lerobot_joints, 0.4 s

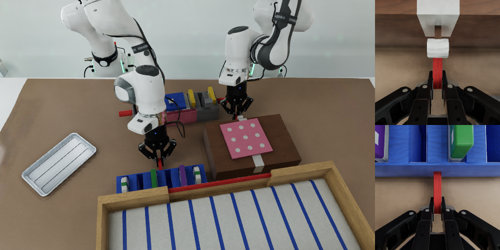R joints 25 22 0 -120 -27 164 42, 600 -107 31, 40 6 -92, 15 -99 0, 13. L joints -26 -8 -7 -156 53 162 -88, 398 189 32, 39 7 -92, 16 -99 0, 13. Camera 1060 -13 860, -60 1 -80, 1 100 0
{"right_j1.pos": 24.9, "right_j2.pos": 21.6, "right_j3.pos": 0.3, "right_j4.pos": -120.1, "right_j5.pos": -27.0, "right_j6.pos": 163.6, "right_j7.pos": 42.4, "right_grip.pos": 15, "left_j1.pos": -26.3, "left_j2.pos": -7.7, "left_j3.pos": -6.6, "left_j4.pos": -156.0, "left_j5.pos": 52.5, "left_j6.pos": 161.8, "left_j7.pos": -87.7, "left_grip.pos": 15}

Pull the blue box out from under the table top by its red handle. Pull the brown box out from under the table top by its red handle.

{"right_j1.pos": 24.9, "right_j2.pos": 21.6, "right_j3.pos": 0.3, "right_j4.pos": -120.1, "right_j5.pos": -27.0, "right_j6.pos": 163.6, "right_j7.pos": 42.4, "right_grip.pos": 45, "left_j1.pos": -26.3, "left_j2.pos": -7.7, "left_j3.pos": -6.6, "left_j4.pos": -155.9, "left_j5.pos": 52.5, "left_j6.pos": 161.8, "left_j7.pos": -87.7, "left_grip.pos": 46}
